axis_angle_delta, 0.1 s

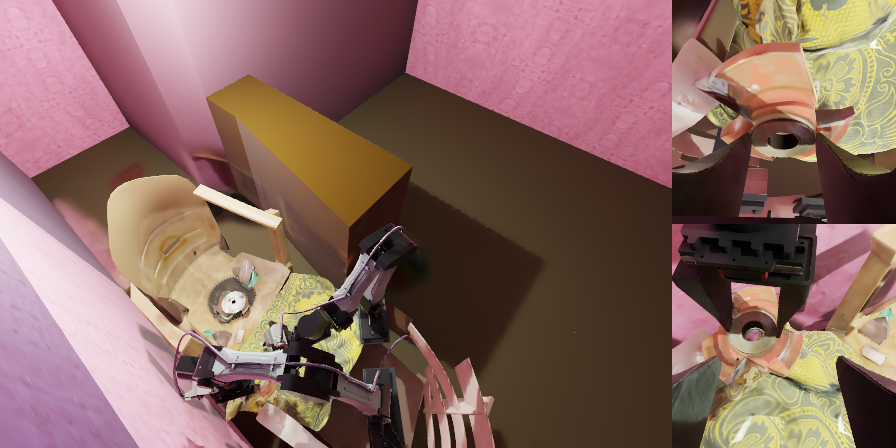R 314 21 331, 91 31 -29, 32 -95 1, 87. L 366 66 286, -4 -2 -100, 20 -98 1, 49. Camera 136 265 1327, -3 -58 -82, -100 5 0

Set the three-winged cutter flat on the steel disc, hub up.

right position: 0.0 0.5 -0.2; rotation: 0.48 0.22 -0.85 1.2; gripper: 8.7
left position: 1.1 -0.5 2.4; rotation: 0.26 -0.54 0.80 5.1; gripper: 2.0
